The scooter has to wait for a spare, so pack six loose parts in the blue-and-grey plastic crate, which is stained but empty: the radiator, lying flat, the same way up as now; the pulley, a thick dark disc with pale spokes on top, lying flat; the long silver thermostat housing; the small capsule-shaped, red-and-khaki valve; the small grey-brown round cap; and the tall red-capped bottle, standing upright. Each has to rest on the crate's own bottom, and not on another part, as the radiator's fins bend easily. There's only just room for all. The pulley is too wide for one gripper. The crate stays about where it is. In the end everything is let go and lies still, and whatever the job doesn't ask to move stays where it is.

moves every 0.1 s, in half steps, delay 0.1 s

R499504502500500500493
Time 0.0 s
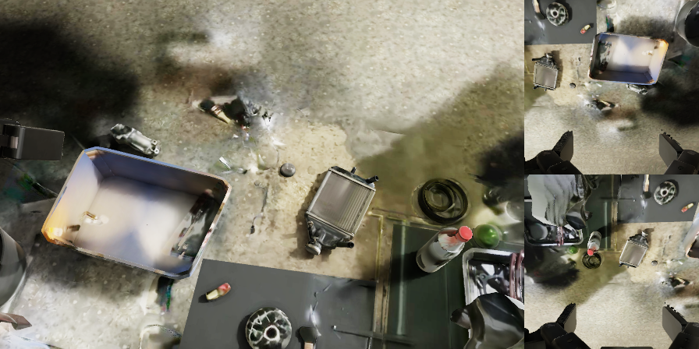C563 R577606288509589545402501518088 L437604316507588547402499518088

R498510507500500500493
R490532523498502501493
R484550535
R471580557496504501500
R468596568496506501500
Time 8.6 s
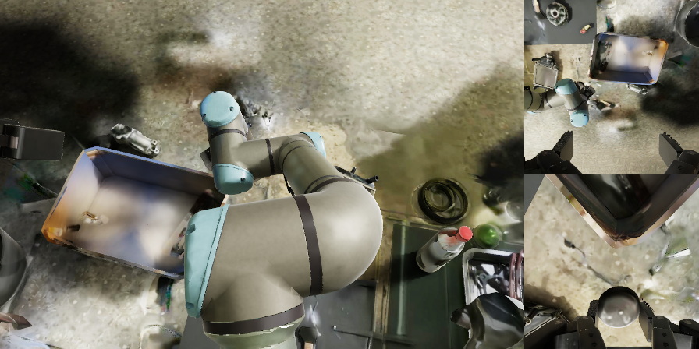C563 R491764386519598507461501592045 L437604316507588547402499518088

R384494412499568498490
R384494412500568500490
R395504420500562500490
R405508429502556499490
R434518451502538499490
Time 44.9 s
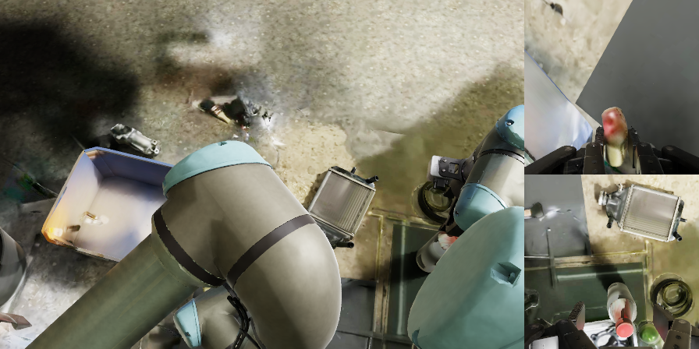C563 R594717338499600500527500596073 L471781319467592521537533413027

L482396509497492497490
L454420522494478493490
L436440531494470491490
L404470543490456486490
L393484550488450485490
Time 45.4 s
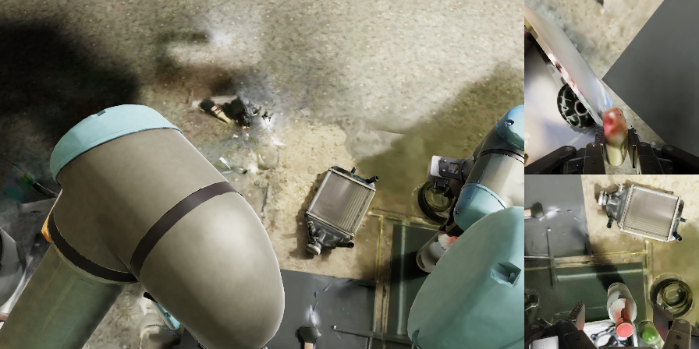C563 R594717338499600500527500596073 L463763322468594515548529417027

L379496558485444481490
L379496560485442481490
L377498561487442481490
L379498558487442483490
L390506553488448485490
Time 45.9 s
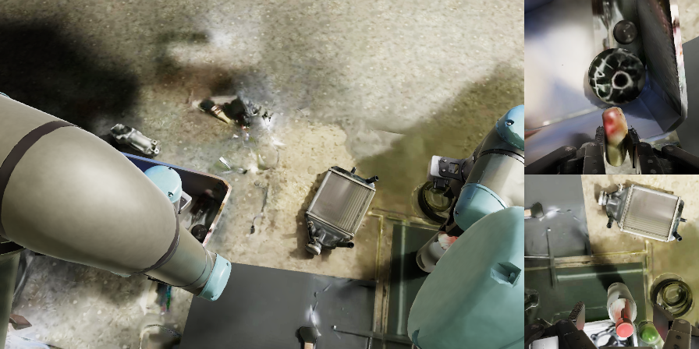C563 R594717338499600500527500596073 L435761335481598491583511446027

L402514544488454487490
L432522532491468490490
L452522523494478493490
L478518510497488497490
L488514503498494499490
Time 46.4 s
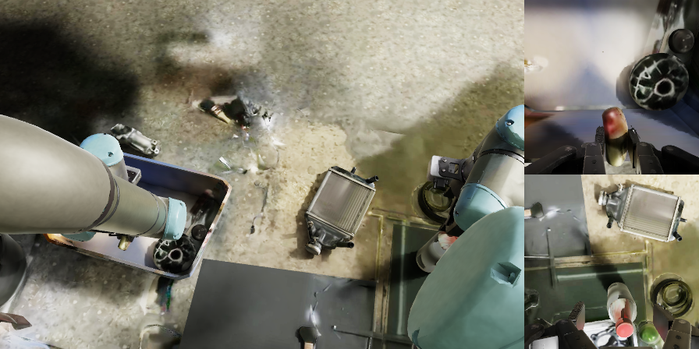C563 R594717338499600500527500596073 L417765344494598481596501471027

L498506499
hold
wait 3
L502504501
L503510503
L507530504
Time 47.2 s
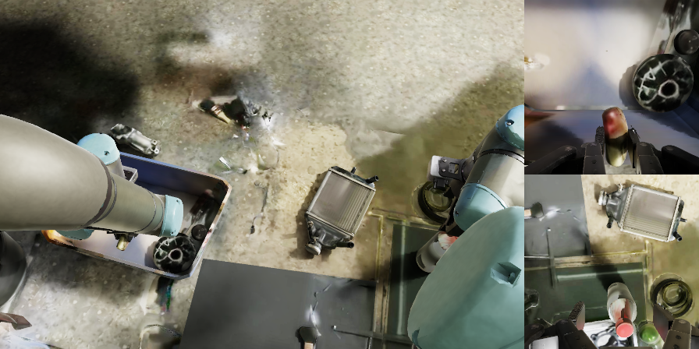C563 R594717338499600500527500596073 L416766344494598480596500473027

L510548506
L512570507
L512582507
L509586504
L506584500
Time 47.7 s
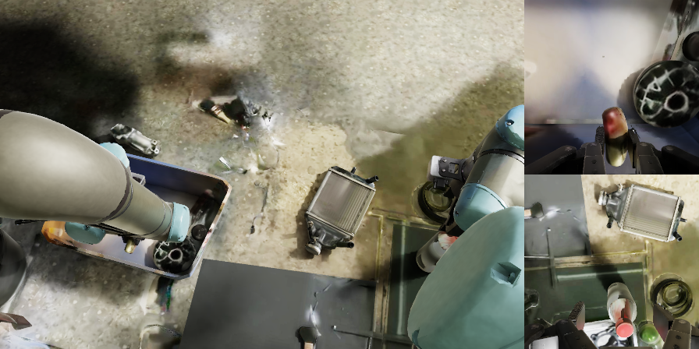C563 R594717338499600500527500596073 L418779345494598480596500473027

L502570499
L502562499
L502548499
L502544499
L502532499
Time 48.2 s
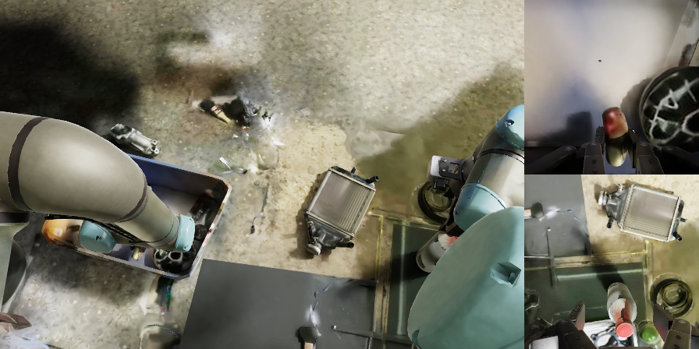C563 R594717338499600500527500596073 L418794345494598480596500473027

L502528499
L502518499
L502516499
L502510499
L502508499
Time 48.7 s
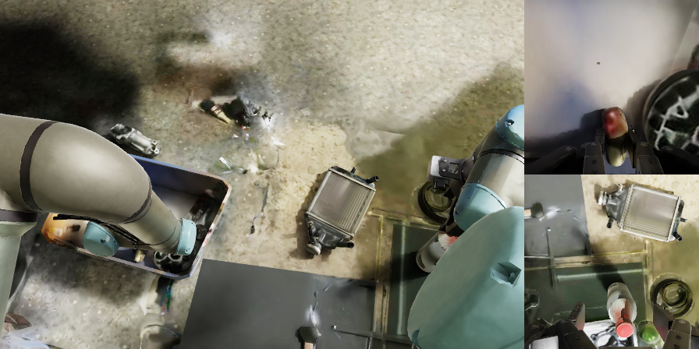C563 R594717338499600500527500596073 L418798345494598480596500473027

hold
hold
hold
hold
L500500500500500500514
L500498500500500500508
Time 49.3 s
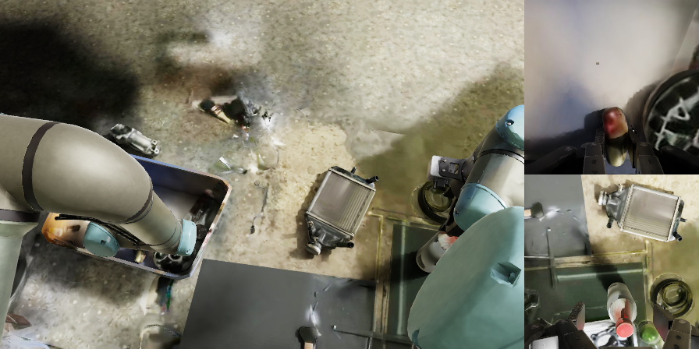C563 R594717338499600500527500596073 L418799345494598480596500473027

L500498500500500500508
hold
hold
hold
hold
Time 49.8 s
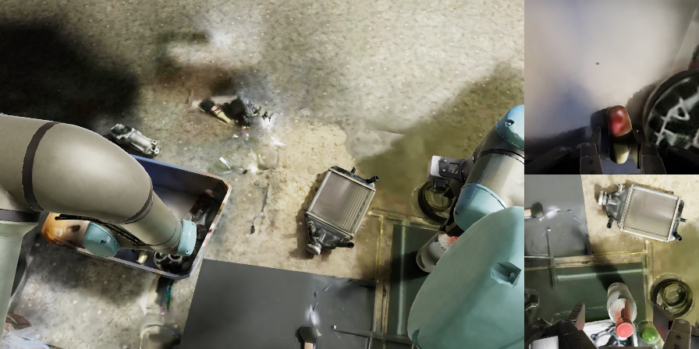C563 R594717338499600500527500596073 L419799345494598480596500473034

hold
L500496500
L501492502
L501478504
L502466506
L502440506
L502420506
L502396508
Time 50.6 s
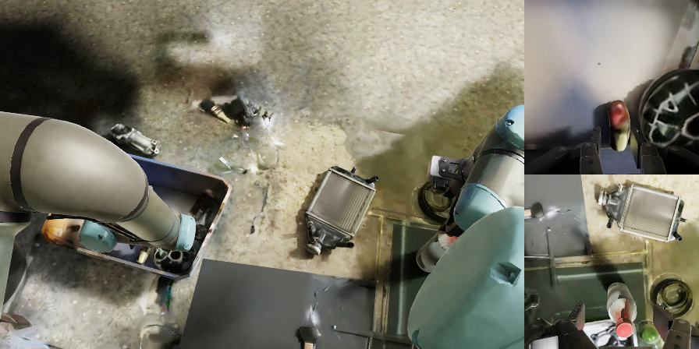C563 R594717338499600500527500596073 L419791346494598479596500473034

L501386510
L499392527504492499500
L497404544504484499500
L493434578506470498500
L492454605508462498500
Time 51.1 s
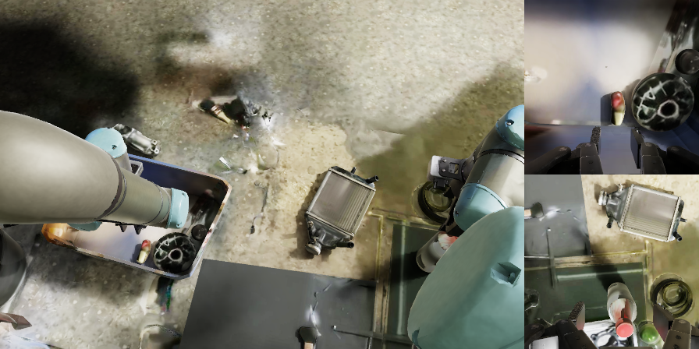C563 R594717338499600500527500596073 L419770350495598481597500477034

L489480633512450497500
L489496641510446497500
L487504650510442497500
L488504652510444497500
L487504650512444497500
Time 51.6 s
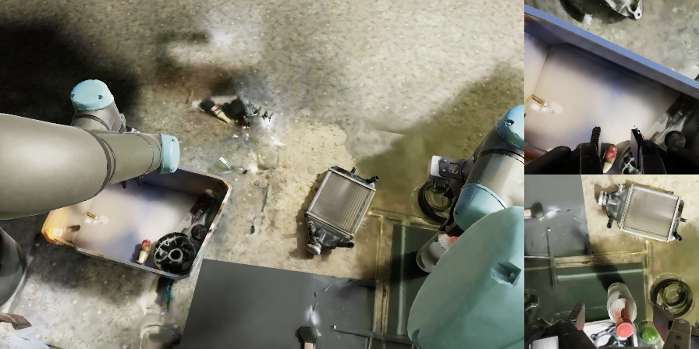C563 R594717338499600500527500596073 L417764383504599489598498518034

L487506650512444497500
L487506648510444497500
L487506648510442497500
L489516633510444497500
L488526615510446497500
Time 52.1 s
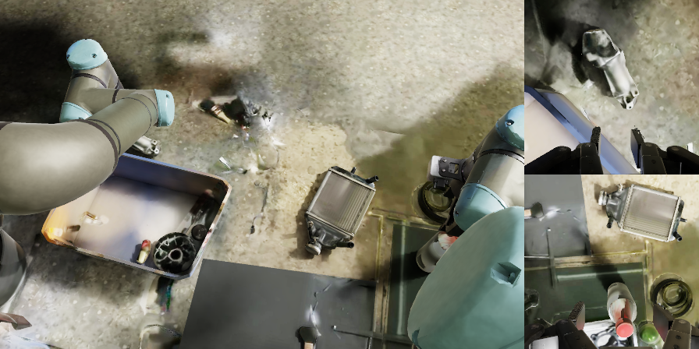C563 R594717338499600500527500596073 L415764414508600499584494554034

L489544579510450497500
L489556552510454497500
L490562519508464498500
L491558504504472499500
L494540493502484499500
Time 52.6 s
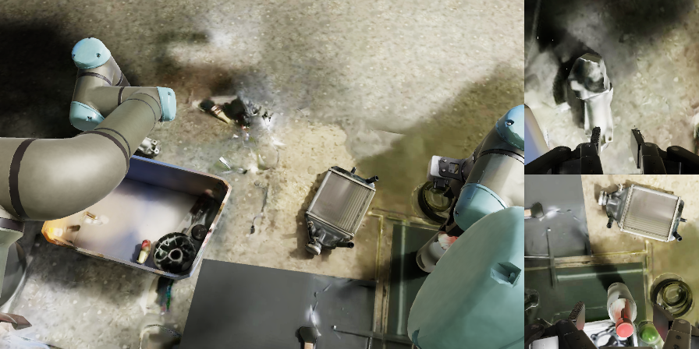C563 R594717338499600500527500596073 L413773432508599511556487582034

L496528493500490500500
L497512497
L498508499
L498506499
L498506499
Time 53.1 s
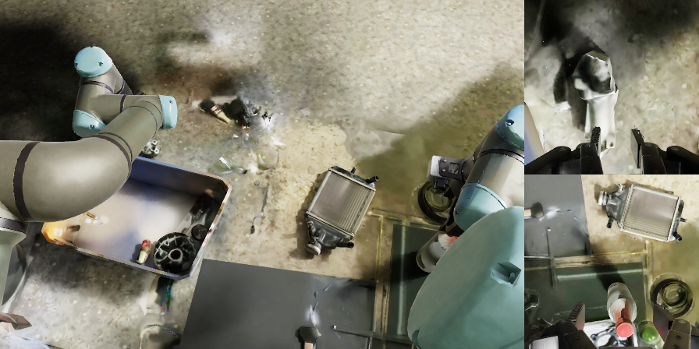C563 R594717338499600500527500596073 L412778431508599512551486585034

L498506499
L498506499
L498504499
L498506499
L498504499
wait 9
L500506500500500500540
L500510500500498500540
L496530499501496502540
L494542502502494501533
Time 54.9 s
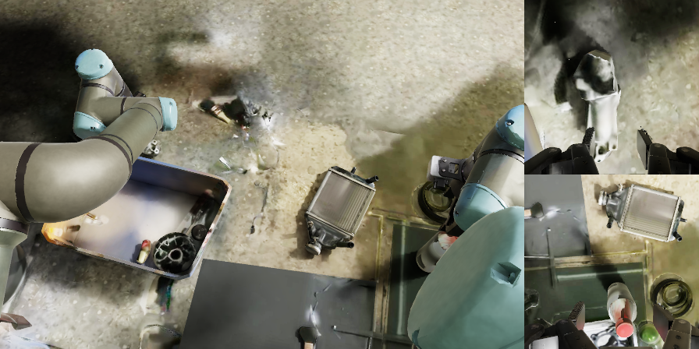C563 R594717338499600500527500596073 L412779430508599511551487585047

L492556500502494499520
L494554502502494499508
L496550499
L500544500
L502538499
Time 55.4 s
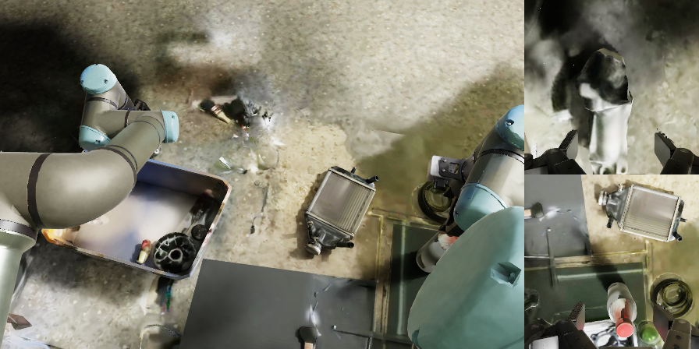C563 R594717338499600500527500596073 L410790430506599512547486587080

L502534499
L502528499
L500524500
L500520500
L499516498
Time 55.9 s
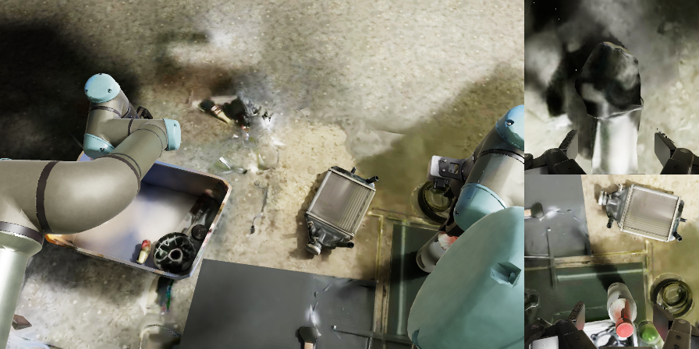C563 R594717338499600500527500596073 L410799429506599512547486587080

L500508500
L501504502
hold
hold
hold
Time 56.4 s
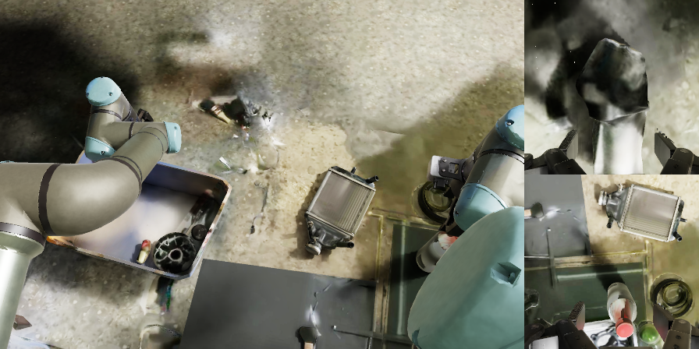C563 R594717338499600500527500596073 L410801429506599512547486587080

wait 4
L502500499500500500460
L502500499500500500460
L500500500500500500460
L500500500500500500460
L500500500500500500460
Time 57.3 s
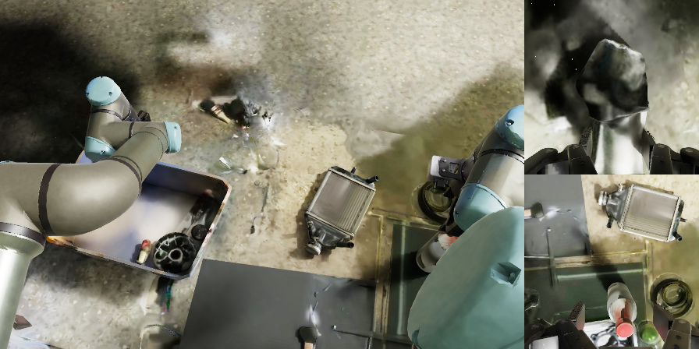C563 R594717338499600500527500596073 L410800429506599513547486587052

L500498500500500500460
L502494499500500500460
L500492500
L501470502
L502450506
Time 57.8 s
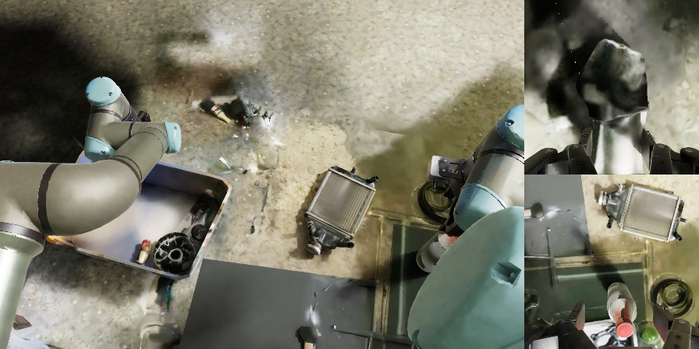C563 R594717338499600500527500596073 L410800429506599512547486587052

L503418510
L503400512
L503384512
L503376512
L502384506500506500490
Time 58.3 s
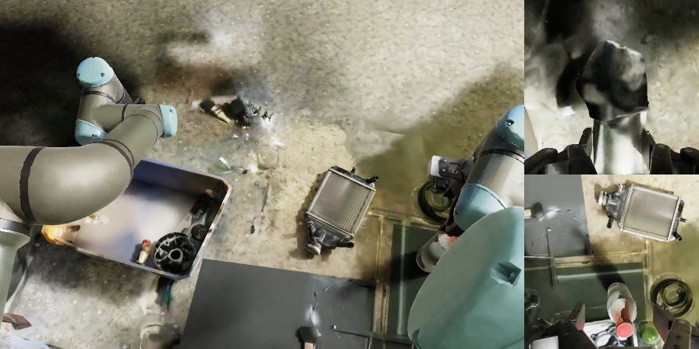C563 R594717338499600500527500596073 L410782430506599512547486587052

L502390499499514498490
L497414480499534498490
L489432464499548496490
L481460441499572496490
L478474429499584496490
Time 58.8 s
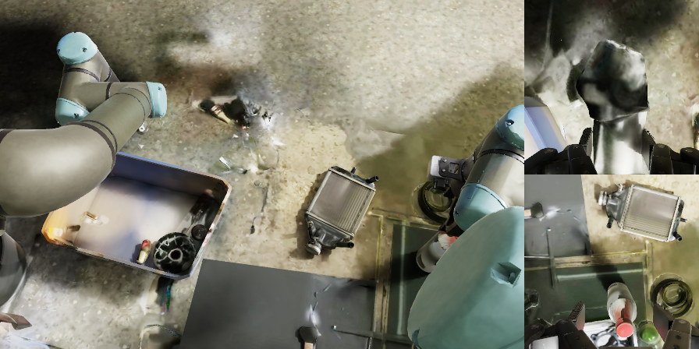C563 R594717338499600500527500596073 L409763426510599509565486574052

L475488418499596496490
L474490416499596496490
L474494416498598494490
L476494413498598494490
L474492416498598494490
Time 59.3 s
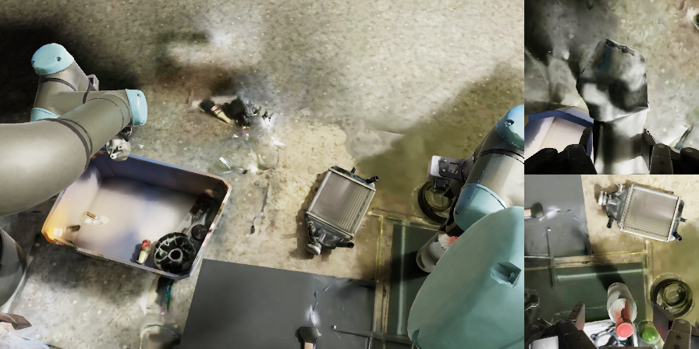C563 R594717338499600500527500596073 L404761407517599497598484511052

L474492414498598494490
L472492414499598496490
L472494414499598496490
L472494414499598496490
L472494416498598494490
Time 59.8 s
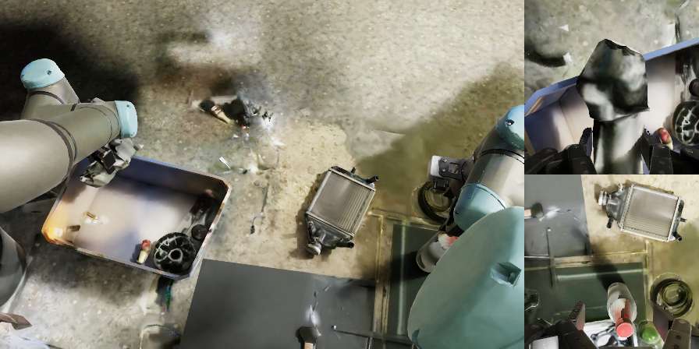C563 R594717338499600500527500596073 L399761389514598484581480446052

L472494414498600494490
L472494416498600494490
L472496416499598496490
L475496418499596496490
L477502425499586496490
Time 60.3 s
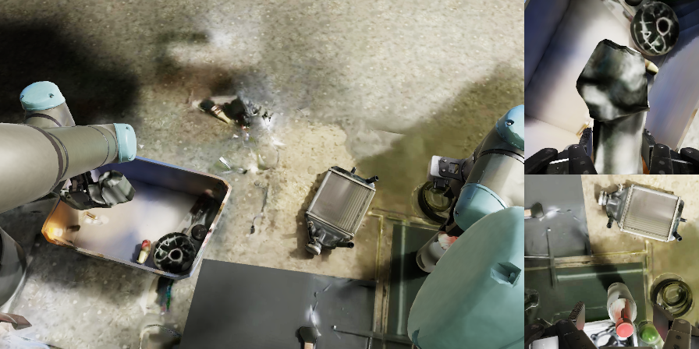C563 R594717338499600500527500596073 L392761368500597476511476404052

L479508435499578496490
L487514456499556498490
L490516470501540498490
L495512487502518499490
L498512492500508500490
